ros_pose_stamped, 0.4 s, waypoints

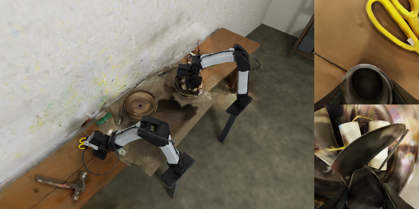R 287 -151 79, 9 -20 -98, -88 -48 2, 36. L 377 563 32, 50 28 -82, 49 -87 0, 44. Camera -227 701 1182, 42 -42 -80, -71 -70 0
right_pose: {position: {x: 0.2873, y: -0.1514, z: 0.0788}, orientation: {x: 0.855, y: -0.508, z: 0.089, w: 0.063}}
right_gripper: {position: 0.0355}
left_pose: {position: {x: 0.3772, y: 0.5628, z: 0.0322}, orientation: {x: -0.923, y: -0.241, z: -0.289, w: 0.077}}
left_gripper: {position: 0.0445}

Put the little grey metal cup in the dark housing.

right_pose: {position: {x: 0.2924, y: -0.1559, z: 0.0567}, orientation: {x: 0.841, y: -0.525, z: 0.110, w: 0.066}}
right_gripper: {position: 0.0328}
left_gripper: {position: 0.0398}
